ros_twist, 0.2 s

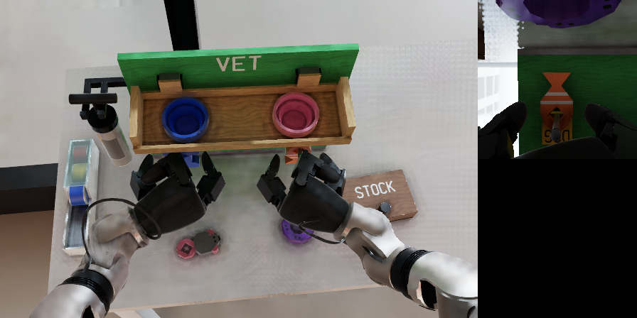R 373 -67 81, 95 -6 -29, 6 100 0, 61, tips -15 47 130, -17 118 128, -47 42 59. L 381 113 98, 96 -3 -29, -3 -100 0, 71, tips 13 43 126, 13 124 134, 45 42 55. Camera 51 56 776, 43 -4 -90, -10 -100 0

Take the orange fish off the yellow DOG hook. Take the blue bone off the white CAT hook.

right_twist: {linear: {x: 0.030, y: -0.007, z: -0.004}, angular: {x: 0.00, y: 0.01, z: -0.03}}
right_gripper: {position: 0.058}
right_thumb: {thumb_x: 0.000, thumb_y: 0.000, thumb_z: 0.000}
right_index: {index_x: 0.000, index_y: 0.000, index_z: 0.000}
right_middle: {middle_x: 0.000, middle_y: 0.000, middle_z: 0.000}
left_twist: {linear: {x: 0.026, y: -0.006, z: -0.001}, angular: {x: 0.01, y: 0.00, z: -0.03}}
left_gripper: {position: 0.077}
left_thumb: {thumb_x: 0.000, thumb_y: 0.000, thumb_z: 0.000}
left_index: {index_x: 0.000, index_y: 0.000, index_z: 0.000}
left_middle: {middle_x: 0.000, middle_y: 0.000, middle_z: 0.000}
